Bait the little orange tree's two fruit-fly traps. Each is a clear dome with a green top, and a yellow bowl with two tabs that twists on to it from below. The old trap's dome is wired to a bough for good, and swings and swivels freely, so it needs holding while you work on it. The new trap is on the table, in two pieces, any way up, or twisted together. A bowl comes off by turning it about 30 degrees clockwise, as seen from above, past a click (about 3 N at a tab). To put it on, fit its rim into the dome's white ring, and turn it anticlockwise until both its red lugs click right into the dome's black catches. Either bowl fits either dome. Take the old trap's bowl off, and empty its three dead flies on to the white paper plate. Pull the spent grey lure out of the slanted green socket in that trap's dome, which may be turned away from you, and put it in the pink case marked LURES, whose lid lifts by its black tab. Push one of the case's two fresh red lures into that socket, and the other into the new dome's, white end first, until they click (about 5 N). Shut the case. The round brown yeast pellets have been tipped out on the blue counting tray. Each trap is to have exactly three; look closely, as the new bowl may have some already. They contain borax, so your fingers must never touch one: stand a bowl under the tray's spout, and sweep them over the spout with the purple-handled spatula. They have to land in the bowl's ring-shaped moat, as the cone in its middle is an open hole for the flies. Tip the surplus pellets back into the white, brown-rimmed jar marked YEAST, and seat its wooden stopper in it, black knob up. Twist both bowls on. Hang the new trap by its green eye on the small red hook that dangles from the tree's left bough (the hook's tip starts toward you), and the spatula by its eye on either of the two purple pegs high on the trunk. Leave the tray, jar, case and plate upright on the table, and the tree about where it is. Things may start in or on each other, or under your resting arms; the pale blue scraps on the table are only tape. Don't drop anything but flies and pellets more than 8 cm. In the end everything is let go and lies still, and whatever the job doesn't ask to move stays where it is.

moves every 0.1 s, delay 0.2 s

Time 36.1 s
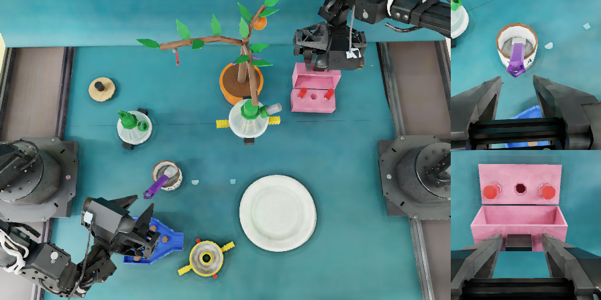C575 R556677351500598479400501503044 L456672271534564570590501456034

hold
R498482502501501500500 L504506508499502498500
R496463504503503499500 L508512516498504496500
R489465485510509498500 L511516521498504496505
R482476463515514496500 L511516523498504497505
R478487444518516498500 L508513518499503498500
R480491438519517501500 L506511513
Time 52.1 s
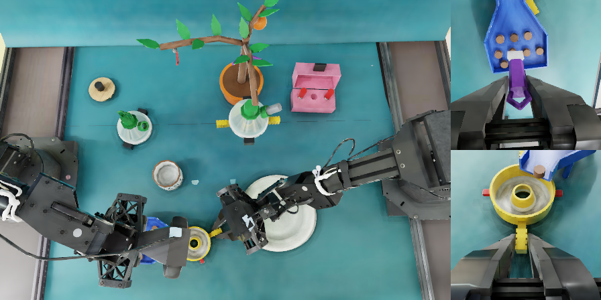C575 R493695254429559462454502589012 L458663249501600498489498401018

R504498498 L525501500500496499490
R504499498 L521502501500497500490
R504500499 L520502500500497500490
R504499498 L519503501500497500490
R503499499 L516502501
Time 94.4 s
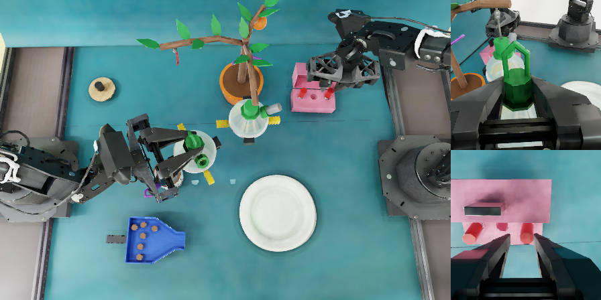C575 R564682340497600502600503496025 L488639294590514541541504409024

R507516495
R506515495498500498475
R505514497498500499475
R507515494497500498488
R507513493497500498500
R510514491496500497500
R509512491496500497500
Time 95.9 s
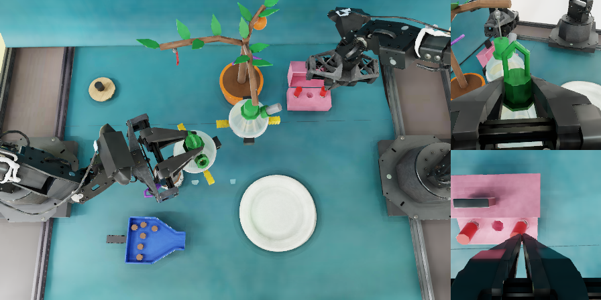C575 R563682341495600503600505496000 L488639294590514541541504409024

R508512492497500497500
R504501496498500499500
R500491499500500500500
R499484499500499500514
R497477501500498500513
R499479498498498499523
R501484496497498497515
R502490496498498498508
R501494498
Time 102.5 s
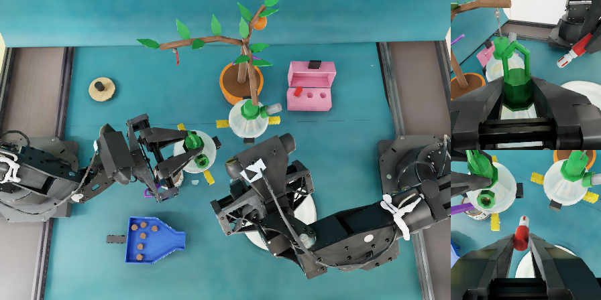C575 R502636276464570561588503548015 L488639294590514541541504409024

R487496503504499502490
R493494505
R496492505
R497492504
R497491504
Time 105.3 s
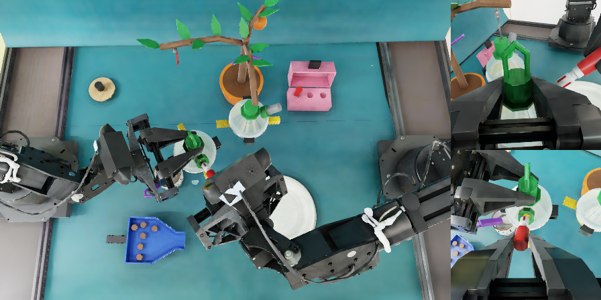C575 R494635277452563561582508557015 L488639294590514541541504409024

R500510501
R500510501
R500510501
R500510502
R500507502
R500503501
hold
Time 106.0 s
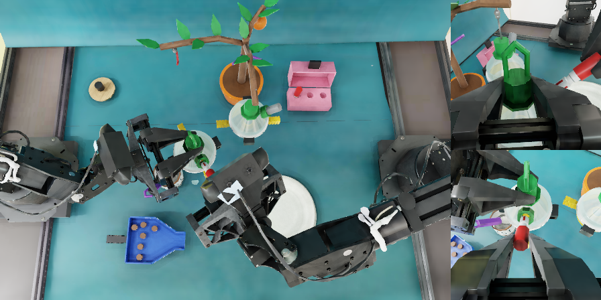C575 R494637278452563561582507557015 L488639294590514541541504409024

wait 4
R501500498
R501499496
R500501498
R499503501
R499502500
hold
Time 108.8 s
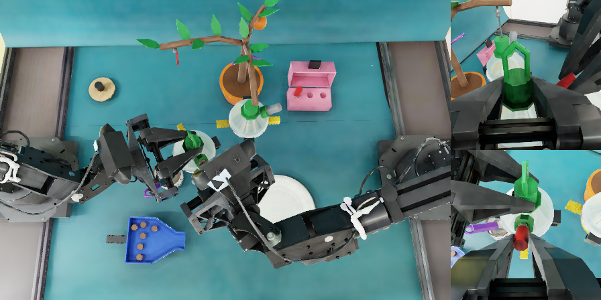C575 R490643282452563561582506557015 L487640294590515541541504409024

R498502505
R499501503
R499501503
R499501503
R499501503
R499500503
R499501503
R499501503
R499501503
R499501502
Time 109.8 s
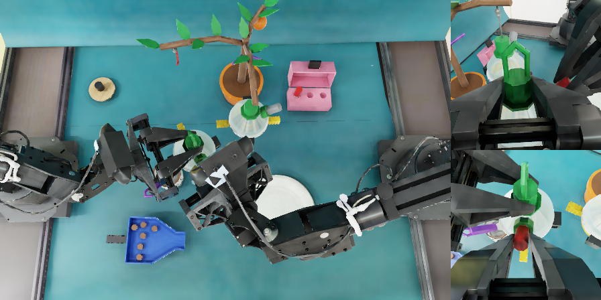C575 R490643284453563561582506557015 L487640294590515542541504409024

R499500502
R499500502
L501498499
R499501502
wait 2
R499501502
R499501502 L501498499
L501498499
R499501502 L500499499
R499500502 L500499500
R499500502 L501499499
R499501502 L501498499
R499498500500500500514 L501498499
R499496499500500501508 L501499499
R499496499500500501505
R500496496 L498502500
R506486487 L498503501
R512476479499500502500 L498502501
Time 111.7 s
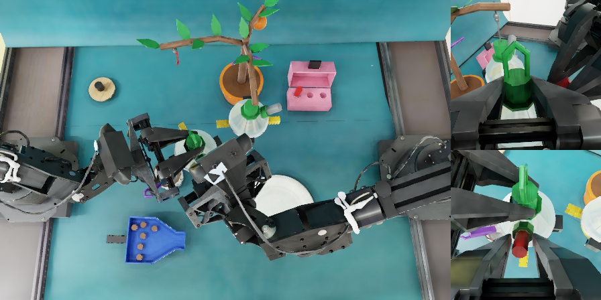C575 R490644285453563562582506557023 L488638294590513541541504409024

R512473476 L498503501
R510473477498498503500 L498502501
R506479485498499503500 L478507509500490500490
R503483490498499503500 L458512517500481499490
R502486492 L459515525500474499490
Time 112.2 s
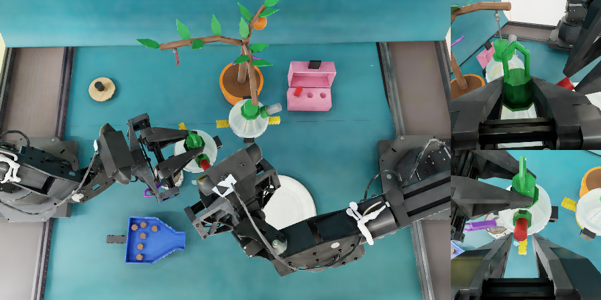C575 R493640280454563562583506556023 L486639295589514544545503411024

R502485492 L469516531500471500490
R502485493 L479519539501468501490
R502485493 L484518540501467501490
R501490494 L491516541500467500490
R501494496 L494516542500468499490
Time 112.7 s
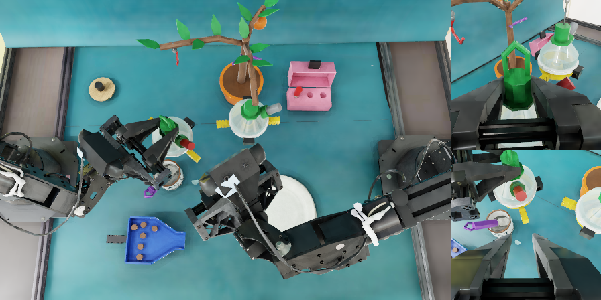C575 R494638279453563561583508556023 L473645308562513577578502437024

R500498498 L508515545500470499490
L521514545500472500490
R500503500501500499500 L517510538500481500490
R501507502501500498500 L508506530500491501490
R501506501 L502502517500497501490
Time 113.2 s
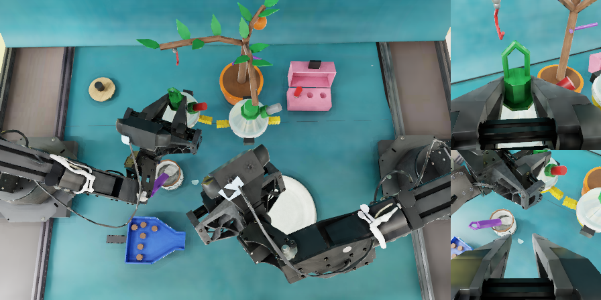C575 R494637278452563561582508556023 L477651326525513596597500475024

R501507501 L502502508
R501506501 L502501502
R501506500 L502501502
R501506501 L501501502
R501506501 L502501502
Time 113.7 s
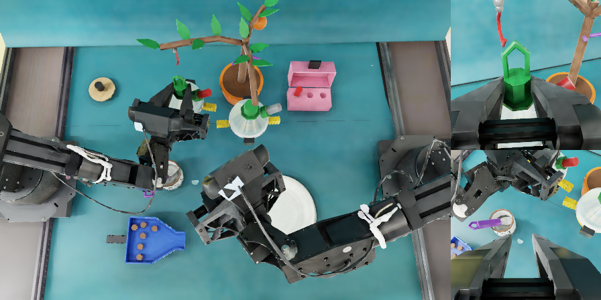C575 R494637278452563561582508556023 L477651329522513597598500478024

R501506501
R500504501
R500504501
R500503500
R500503500
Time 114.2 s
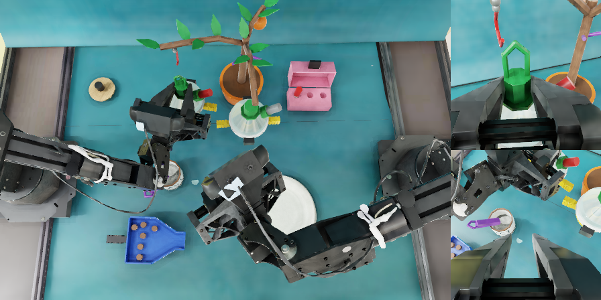C575 R494637278452563561582507557023 L478652330522513597597501478024

hold
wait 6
L497499505
L495497510
L494496513
L494496514
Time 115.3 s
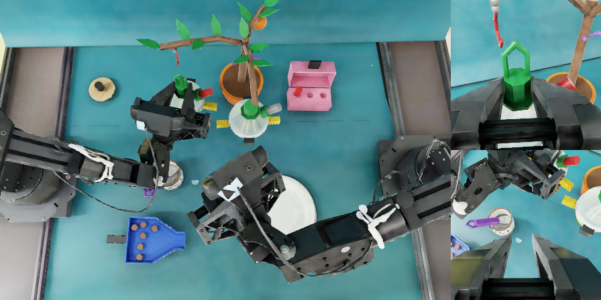C575 R494638278452563561582507557023 L478652331522513597597501477024

L494496514
L495497513
L496496512
L496497512
L495497512
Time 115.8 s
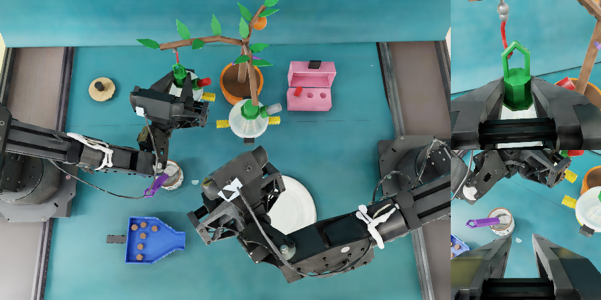C575 R494638278453563561582507557023 L477652337522513597597502478024

L496497512
L496497507
L496497503
L497502500
L497505501
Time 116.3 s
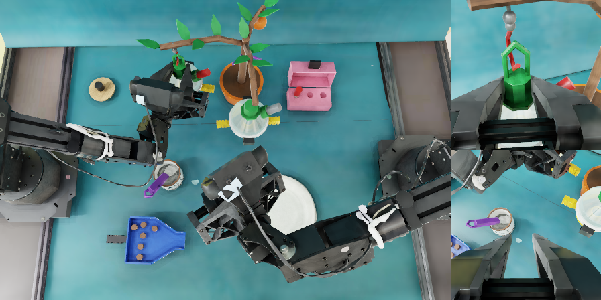C575 R494638278452563561582507557023 L476652342522513597597502478024

L497506501
L497509501
L497510500
L497510500
L497510500
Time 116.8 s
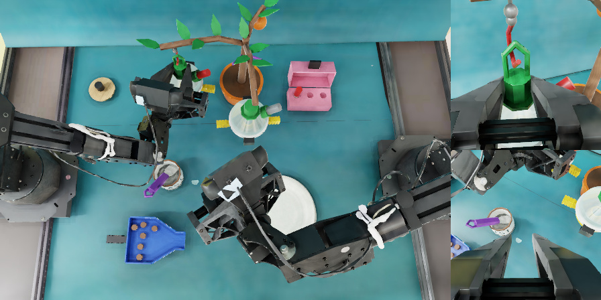C575 R494638278453563561582507557023 L476654342522512597597501477024

L497506500
L499502500
hold
hold
hold
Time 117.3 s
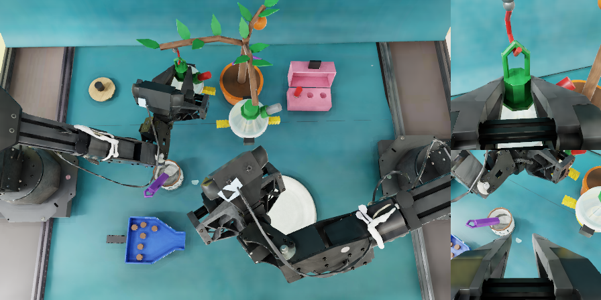C575 R494638278452563561582507557023 L477655342522513597597501478024

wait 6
R519501512500505496500 L500500499500500500527
R539503524499509491500 L500499498500500499527
R552498531498512490500 L500499498500500499522
R554494535498513491500 L500500498500501500506
R554495534498513491500 L497497481
R555496532497513491500 L492495466500501500500
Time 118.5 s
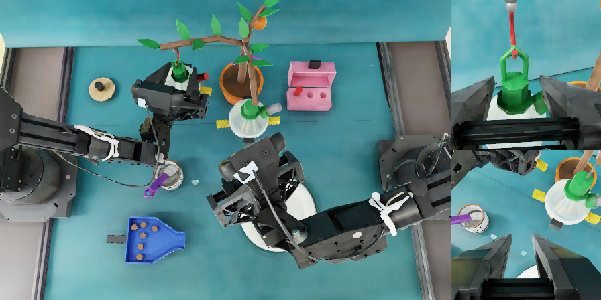C575 R509640287468568565588497547023 L476655342522512597598501478050

R555497531497513490500 L502492452499504498500
R555498531497513490500 L511490448499507498500
R555498532497513490500 L523492449499512499500
R555498532497513490500 L534492449499515499500
R553499530498512490500 L541490451500518499505
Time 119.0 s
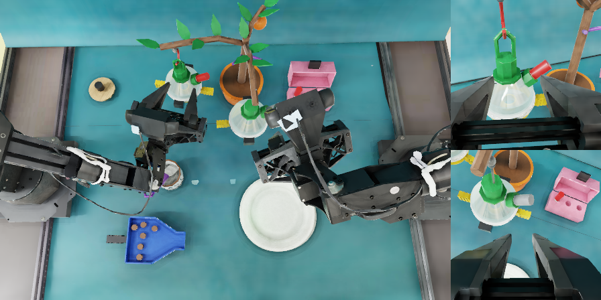C575 R532639302491574567594484529023 L479653324528512595596499472050

R553500530498512490500 L545491453500519500505
R545501525498511491500 L549488463501522500500
R539501522498510492500 L553485472502524499500
R526500513498506495500 L543489481502520500500
R516499509499504497500 L531494488502515501500
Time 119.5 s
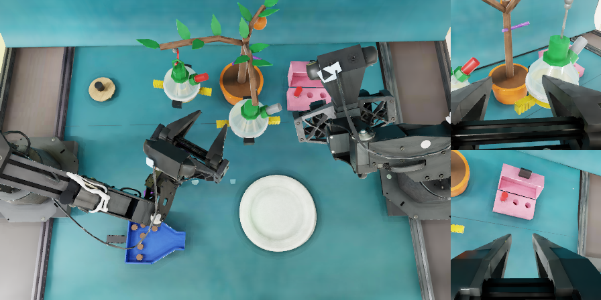C575 R552638315513575565595472514023 L498647307556510583583497444054

R507499503 L516498495501508501500
R504500501 L508500497501504501500
R502501500 L504500499
R502501500 L503500499
R501501500 L502501500
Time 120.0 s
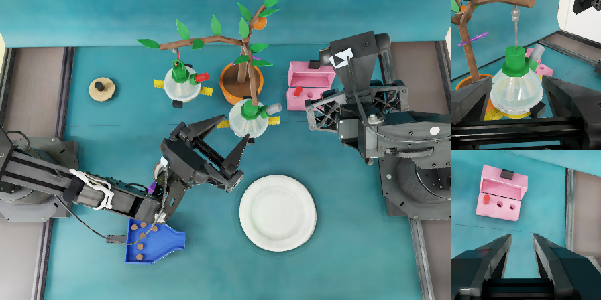C575 R556638317516575564595470511023 L505645304565509575576498435055

R502501500 L502501499
R501501500
hold
hold
hold
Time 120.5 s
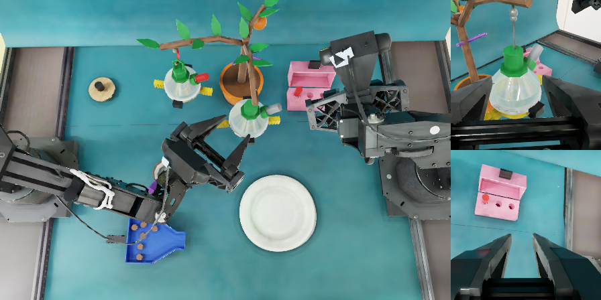C575 R557638317517575564595470510023 L506645304566509575575499434055

hold
L507500509
L512499517
L511500519
L510500517500500499500
L510499512
L509499510
L507499510
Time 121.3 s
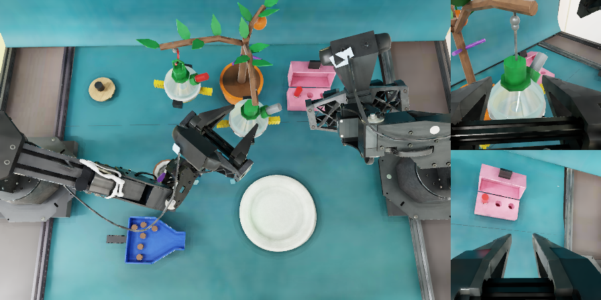C575 R557638317517575564595470510023 L510645310566509575575499434055

L505499508
L505499507
L505500507
L505500507
L504500505
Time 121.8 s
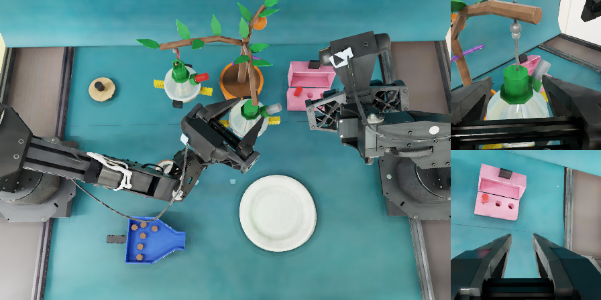C575 R557638317517575564595469510023 L513645313566508574575499433055

L503499503
L501498502
hold
hold
L500499500500499499460
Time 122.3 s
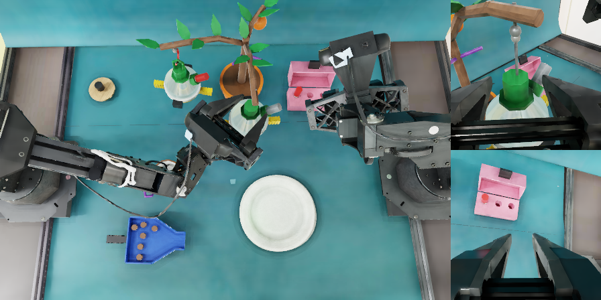C575 R556638317517575564595469510023 L514646315566509574575499433055

L500498500500500498460
L499499501500500499460
L499500499500500499477
L499500499500500500477
L499499500500500500477
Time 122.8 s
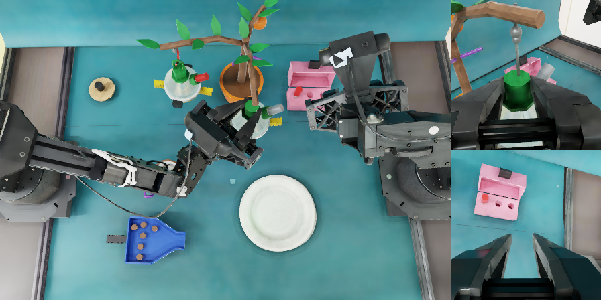C575 R556638317517575564595469510023 L514645315566508575575498434025

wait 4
R494500500493504509500
R487501499487508518500
R484500500483512524500
R483500500482512526500
R483501499482512525500
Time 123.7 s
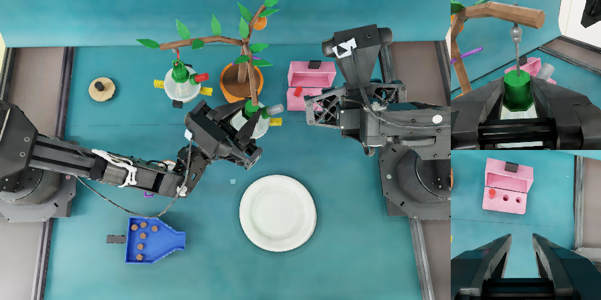C575 R554639317510584553599484506023 L514645315566508574575499434025

R483502498482512525500
R482501498482512525500
R482501498482512525500
R484503497482512524500
R484503498482513524500
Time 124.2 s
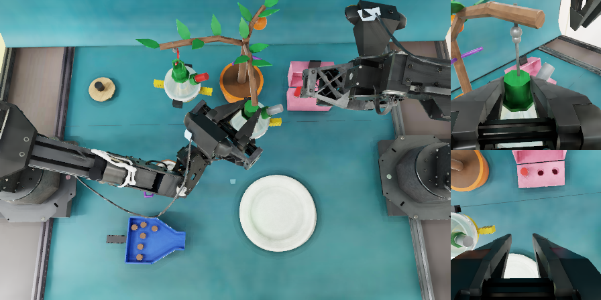C575 R547640317485595528597519488023 L514645315566508574575498434025

R483503497482512525500
R483502498482512525500
R482502497482511525500
R483502498482512525500
R483502498482512524500
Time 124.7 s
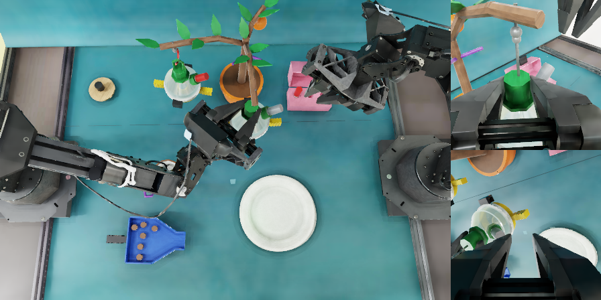C575 R540642316455589508581544462023 L514645315566508574575498434025

R483500499482512524500
R485501499484511521500
R487502500486510518500
R490500500490507513500
R493498500493505509500
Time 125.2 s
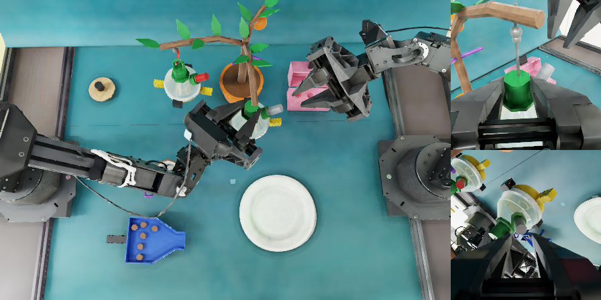C575 R533643316430571497558554439023 L514645315566508574575498434025

R496499499496503505500
R498500500498502503500
hold
hold
hold
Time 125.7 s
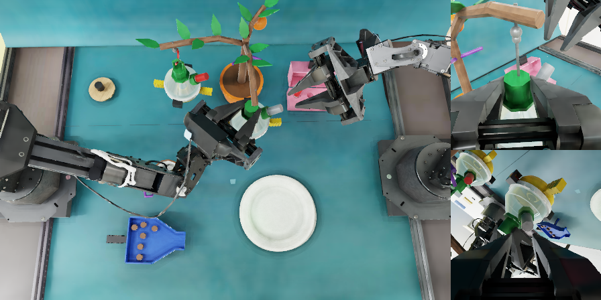C575 R532643316425566496551554434023 L514645315566508574575498434025

hold
hold
hold
hold
R495505498498501501500
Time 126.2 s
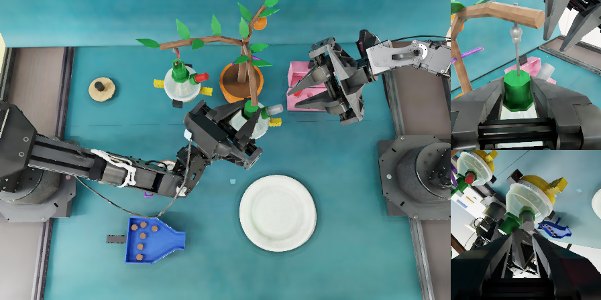C575 R532643316424565496550555433023 L514645315566508574575498434025

R490510495497501502500
R486514493497502502505
R486515491496501501505
R490510493
R492509495498500500500
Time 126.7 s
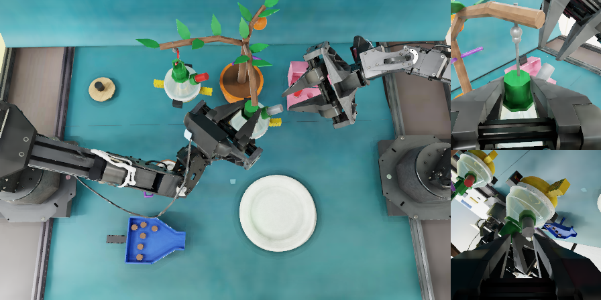C575 R528646315422563496547554430027 L514645315566508574575498434025

R492508496
R493508495
R493505497499500500500
R492504497
R492502497500499501500
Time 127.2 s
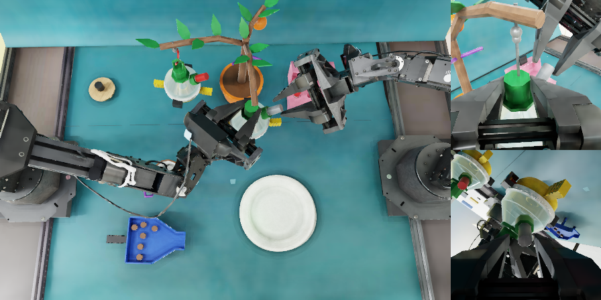C575 R525649314422562496546553428027 L514645315566508574575498434025

R493500498
R495499498
R496498498
R497498498
R498500497500499500473
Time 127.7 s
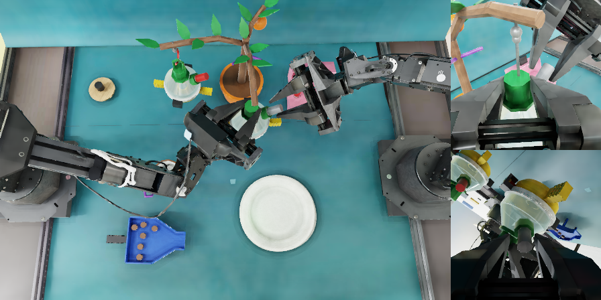C575 R524650314422562496545552428027 L514645315566508574575498434025

R499501497500499499473
R500502498500499499486
R500501498500499500486
R499500497500499500486
R500501498
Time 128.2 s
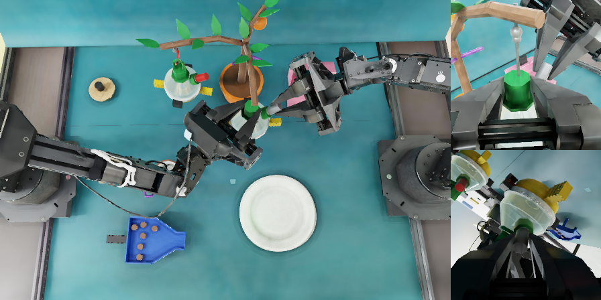C575 R524650314422562496546553428015 L514645315566508574575498434025

R500501497
R499501498
R500501498
R500501498
hold
R500501498
hold
hold
R500501498
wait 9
R506498499
R511494499
R519487500
R525481501
R528479506501500499490
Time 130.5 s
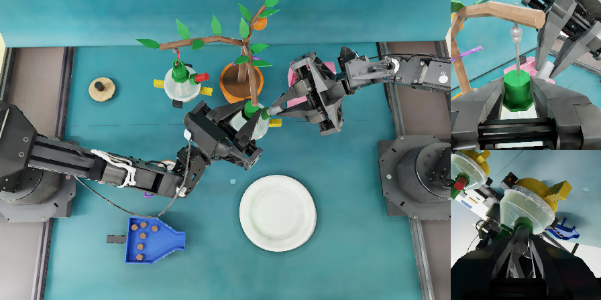C575 R526649313422562495546552429015 L514646314567508574575497433025

R528481508502499498490
R528500519506493490490
R529516530509487483490
R528523535512483479490
R529525536512482478490
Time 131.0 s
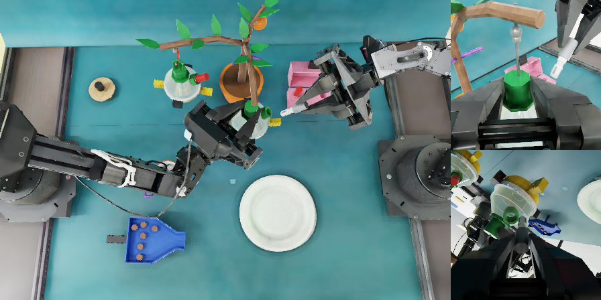C575 R538648315432572489561549438015 L514645315566508574575498434025

R529524536513482478490
R529524537513482478490
R528524537513481478490
R528524537513481478490
R529524537513481478490
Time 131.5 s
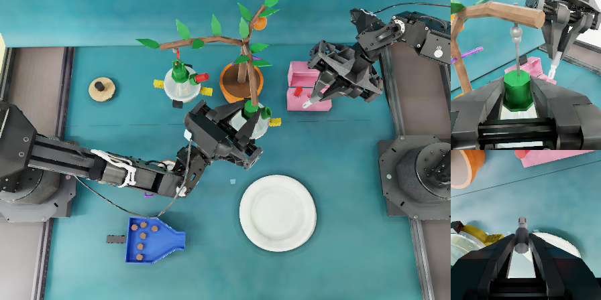C575 R551662327467593487591528470015 L514645315566508574575498434025

R529523537514481478490
R521521529510486485490
R512517521507492491490
R504508514505497497490
R501501510503500500490
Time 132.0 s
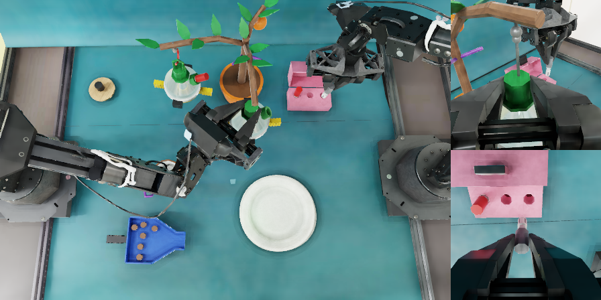C575 R562674338498600496600502498015 L514645315566508574575498434025

R500498507
R501497506
R500496507502501502490
R501496507502501502490
R500496506
R501496505
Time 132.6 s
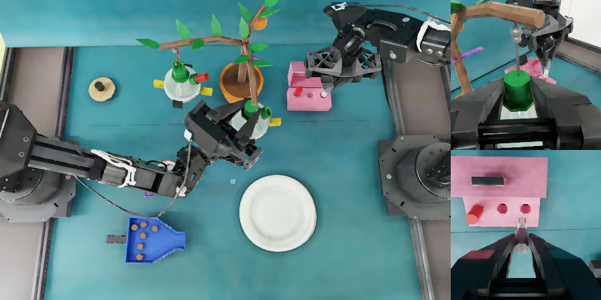C575 R562675339499600497600501500015 L514645315566508574575498434025

R500497503
R500498502
R499498501
hold
hold
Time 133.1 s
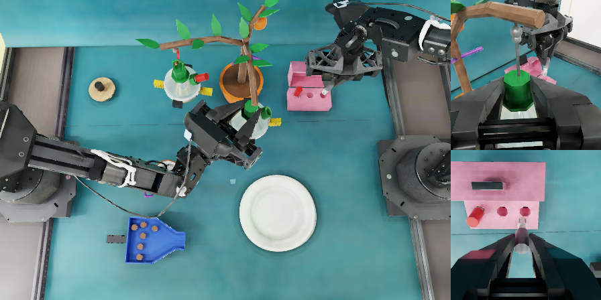C575 R562674340498600498600502499015 L514645315566508574575498434025

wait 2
R500502503496500500490
R500504505492500500490
R502509503492501499490
R502511500494501499490
R501509498496501499490
R501510497497500499490
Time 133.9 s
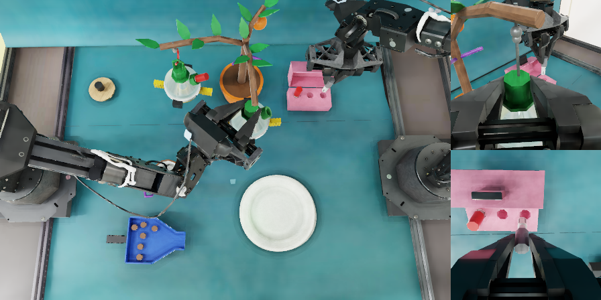C575 R562675342497600492600502499015 L514645315566508574575498434025

R502511497
R502511496
R502509495497500498490
R504508494497500498490
R503507495
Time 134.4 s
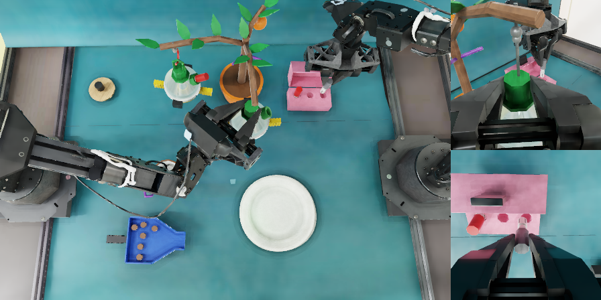C575 R562677342497600492600503499015 L514645315566508574575498434025

R503507495
R503506495
R503506495
R503505496
R502504497
R501502498
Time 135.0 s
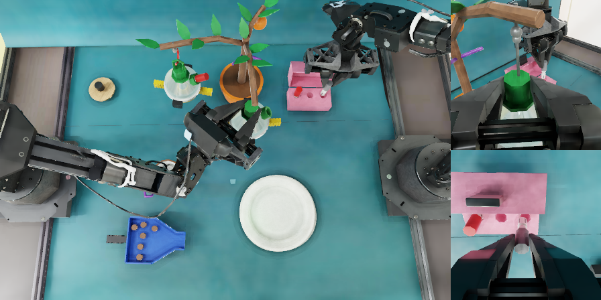C575 R562678341498599490600502499015 L514645315566508574575498434025

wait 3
R500497500
R501494500501500500490
R501497499
R500501500
R500502500
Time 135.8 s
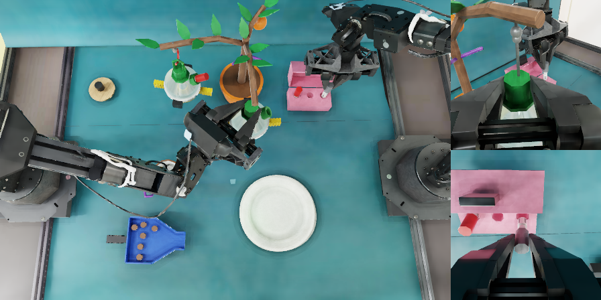C575 R563679341499599489600501499015 L514645315566508574575498434025

hold
hold
R499498501
hold
hold
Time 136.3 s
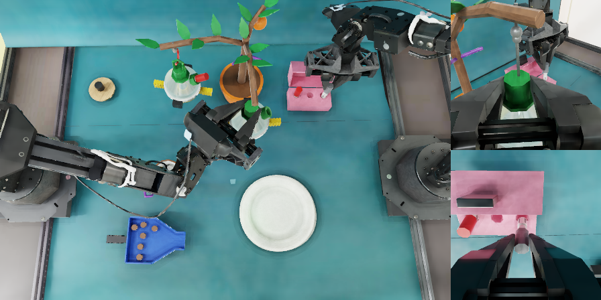C575 R563680341499599490600501499015 L514645315566508574575498434025

hold
R500498501
R499498500
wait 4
R500503499
R499504499
R499508499
R500511499
R499509499
